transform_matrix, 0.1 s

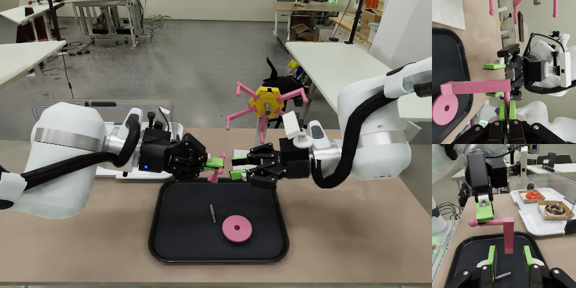R 382 -46 163, 13 96 -26, 99 -14 0, 42. L 353 3 201, 6 -96 -26, -3 -26 97, 8. Camera -56 14 581, 79 -2 -62, -1 -100 2
right matrix: 0.032 0.991 0.131 0.382 0.254 -0.135 0.958 -0.046 0.967 0.002 -0.256 0.163; gripper: 0.042
left matrix: 0.998 -0.034 0.059 0.353 0.048 -0.258 -0.965 0.003 0.048 0.966 -0.256 0.201; gripper: 0.008

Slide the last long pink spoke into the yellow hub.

right matrix: 0.036 0.991 0.130 0.385 0.251 -0.135 0.959 -0.029 0.967 -0.002 -0.253 0.158
left matrix: 0.998 -0.034 0.059 0.353 0.049 -0.257 -0.965 0.003 0.048 0.966 -0.255 0.201; gripper: 0.000
